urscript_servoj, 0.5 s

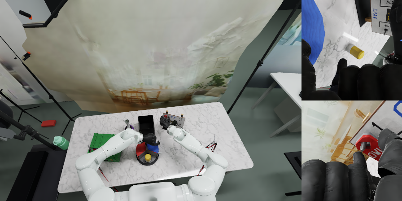R joints -51 -48 30 -85 -144 -8 -3, 623 -177 193, 83 -33 -45, -38 -92 -3, 40, tips -2 -112 203, -2 -165 202, -9 -122 125, 3 -126 100, 12 -120 79. L joints 27 -54 -5 -91 99 -30 31, 425 -45 171, 25 -21 -94, -7 -98 20, 61, tips -40 103 222, -31 174 205, -22 124 120, -8 125 110, 5 126 101. Camera -46 -7 1296, 62 -4 -78, -10 -99 -3
servoj([-0.8828, -0.8351, 0.5187, -1.4806, -2.5059, -0.1451, -0.0464]) # right
rq_move(150) # right
set_thumb([-0.002, -0.112, 0.203]) # right
set_index([-0.002, -0.165, 0.202]) # right
set_middle([-0.009, -0.122, 0.125]) # right
set_ring([0.003, -0.126, 0.100]) # right
set_little([0.012, -0.120, 0.079]) # right
servoj([0.4638, -0.9410, -0.0928, -1.5797, 1.7357, -0.5318, 0.5345]) # left
rq_move(90) # left
set_thumb([-0.040, 0.103, 0.222]) # left
set_index([-0.031, 0.174, 0.205]) # left
set_middle([-0.022, 0.124, 0.120]) # left
set_ring([-0.008, 0.125, 0.110]) # left
set_little([0.005, 0.126, 0.101]) # left

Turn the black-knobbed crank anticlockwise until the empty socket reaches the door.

servoj([-0.8829, -0.8351, 0.5187, -1.4787, -2.5063, -0.1450, -0.0464]) # right
rq_move(139) # right
set_thumb([-0.002, -0.112, 0.202]) # right
set_index([-0.001, -0.164, 0.201]) # right
servoj([0.4607, -0.8437, -0.0766, -1.5840, 1.7759, -0.5074, 0.6377]) # left
rq_move(83) # left
